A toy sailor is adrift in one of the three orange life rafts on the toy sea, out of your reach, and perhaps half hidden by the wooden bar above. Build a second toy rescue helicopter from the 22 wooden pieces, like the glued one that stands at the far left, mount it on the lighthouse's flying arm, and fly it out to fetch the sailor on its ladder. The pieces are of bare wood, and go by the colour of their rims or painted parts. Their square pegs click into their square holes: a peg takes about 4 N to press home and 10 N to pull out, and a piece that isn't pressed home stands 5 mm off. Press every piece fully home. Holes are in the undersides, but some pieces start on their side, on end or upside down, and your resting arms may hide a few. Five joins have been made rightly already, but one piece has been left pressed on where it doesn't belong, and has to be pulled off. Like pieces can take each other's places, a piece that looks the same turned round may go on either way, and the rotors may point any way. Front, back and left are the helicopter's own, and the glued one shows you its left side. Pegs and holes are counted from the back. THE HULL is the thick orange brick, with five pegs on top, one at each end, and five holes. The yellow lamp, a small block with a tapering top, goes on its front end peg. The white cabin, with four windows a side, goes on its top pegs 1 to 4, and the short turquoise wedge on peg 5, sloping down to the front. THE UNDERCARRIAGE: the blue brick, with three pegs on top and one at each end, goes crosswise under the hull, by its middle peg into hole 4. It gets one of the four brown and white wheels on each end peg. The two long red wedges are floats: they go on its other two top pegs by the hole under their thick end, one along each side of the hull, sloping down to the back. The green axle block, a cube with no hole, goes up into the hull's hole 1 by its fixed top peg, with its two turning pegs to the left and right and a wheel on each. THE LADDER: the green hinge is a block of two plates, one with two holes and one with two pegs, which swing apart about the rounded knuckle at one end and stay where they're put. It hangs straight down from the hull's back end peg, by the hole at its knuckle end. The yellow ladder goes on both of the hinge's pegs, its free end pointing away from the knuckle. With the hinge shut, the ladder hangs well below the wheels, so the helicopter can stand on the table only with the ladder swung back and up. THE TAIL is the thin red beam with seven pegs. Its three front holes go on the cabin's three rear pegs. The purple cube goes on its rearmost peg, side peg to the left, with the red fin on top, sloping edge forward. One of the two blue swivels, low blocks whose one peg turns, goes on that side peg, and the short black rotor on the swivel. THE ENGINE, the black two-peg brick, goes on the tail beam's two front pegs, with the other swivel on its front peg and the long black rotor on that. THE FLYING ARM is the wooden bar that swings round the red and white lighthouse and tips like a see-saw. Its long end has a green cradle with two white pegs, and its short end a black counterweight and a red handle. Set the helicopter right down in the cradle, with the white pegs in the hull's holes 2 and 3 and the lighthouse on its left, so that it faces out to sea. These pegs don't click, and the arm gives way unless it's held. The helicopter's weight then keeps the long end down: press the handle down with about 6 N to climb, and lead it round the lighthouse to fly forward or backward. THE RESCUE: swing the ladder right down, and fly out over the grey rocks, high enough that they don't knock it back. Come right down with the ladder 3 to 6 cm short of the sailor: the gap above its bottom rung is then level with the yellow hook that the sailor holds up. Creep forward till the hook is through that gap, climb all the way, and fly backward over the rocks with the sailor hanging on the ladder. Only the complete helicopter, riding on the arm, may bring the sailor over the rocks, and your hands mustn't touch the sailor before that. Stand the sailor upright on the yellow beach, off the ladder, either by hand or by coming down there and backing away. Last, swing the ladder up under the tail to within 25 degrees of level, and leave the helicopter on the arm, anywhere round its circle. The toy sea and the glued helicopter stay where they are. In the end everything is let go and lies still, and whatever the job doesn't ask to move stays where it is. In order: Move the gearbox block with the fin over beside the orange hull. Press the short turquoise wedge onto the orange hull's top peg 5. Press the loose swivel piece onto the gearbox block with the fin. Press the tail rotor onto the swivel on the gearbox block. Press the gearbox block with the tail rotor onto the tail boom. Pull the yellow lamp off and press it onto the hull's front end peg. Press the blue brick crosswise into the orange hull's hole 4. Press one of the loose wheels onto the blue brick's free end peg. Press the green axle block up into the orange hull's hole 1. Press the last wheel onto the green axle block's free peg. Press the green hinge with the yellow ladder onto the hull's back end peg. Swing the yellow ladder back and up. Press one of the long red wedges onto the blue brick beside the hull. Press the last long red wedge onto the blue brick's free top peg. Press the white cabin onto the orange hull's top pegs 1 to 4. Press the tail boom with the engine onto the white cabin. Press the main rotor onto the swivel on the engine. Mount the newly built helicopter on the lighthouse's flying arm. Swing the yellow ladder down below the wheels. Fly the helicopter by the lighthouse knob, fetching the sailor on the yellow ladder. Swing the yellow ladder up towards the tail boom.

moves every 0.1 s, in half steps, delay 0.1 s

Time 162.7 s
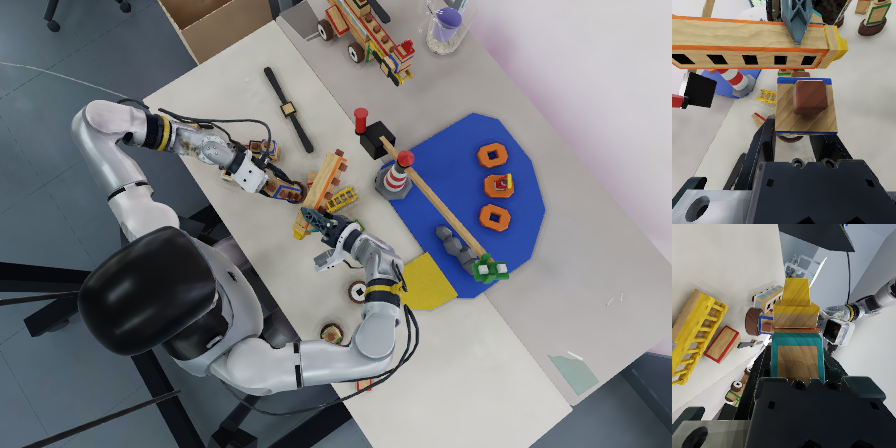C579 R485695295421525557457412479031e515658232 L477701306582549469449536422032e406648319

L538482491503494485490
L527486488503498494490
L516488492
L507490501
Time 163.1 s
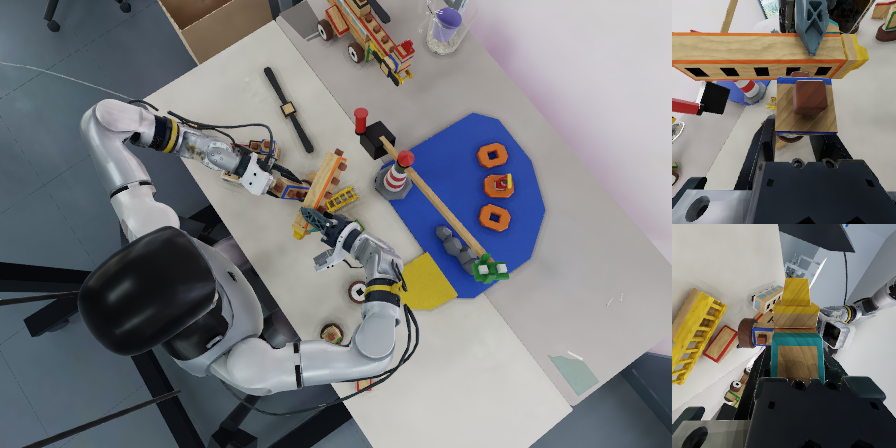C579 R484695295421525557457412479031e515658232 L481701305584546471452539422032e408649320

L505490502
L506490503
L506490503
L505492502
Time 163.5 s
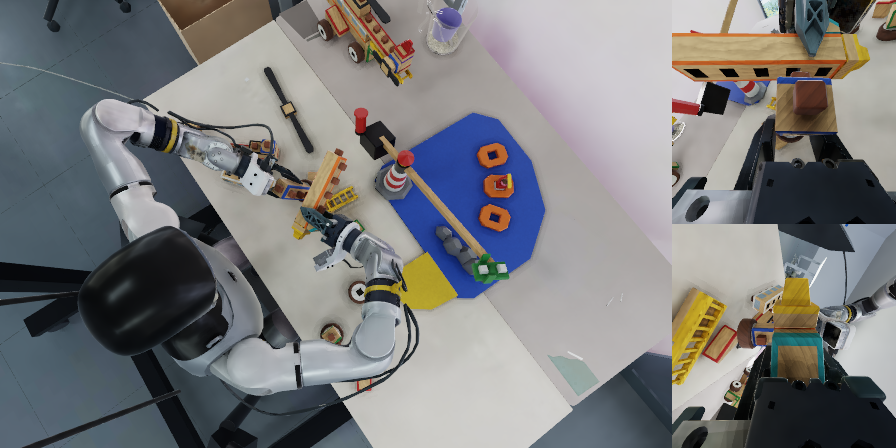C579 R484694295421525557457412479031e515658232 L481700305585545471452540422032e408649320

L503494501
hold
hold
hold
